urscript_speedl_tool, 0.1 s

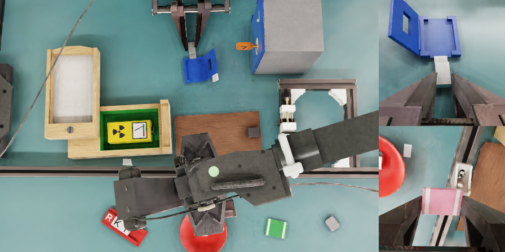R 15 710 25, 2 100 1, -14 -1 99, 39. L -3 792 313, 2 53 -85, -100 1 -1, 13. Camera 804, -1 98 18, 100 1 0

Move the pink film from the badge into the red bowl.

speedl(in_tool([0.007, -0.122, 0.025, 0.00, 0.00, 0.00]), a=5) # right
rq_move(255) # right
speedl(in_tool([0.000, 0.000, 0.000, 0.00, 0.00, 0.00]), a=5) # left
rq_move(255) # left
